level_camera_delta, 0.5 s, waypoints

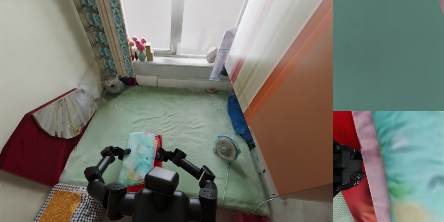R -83 1333 522, -65 73 22, 32 -1 95, 0. L -343 1378 510, 45 89 -3, -3 -2 -100, 82. Camera 1429, 1 76 65, 100 -1 0

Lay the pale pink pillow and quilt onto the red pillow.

R472486494501496507500 L530498503502505493500
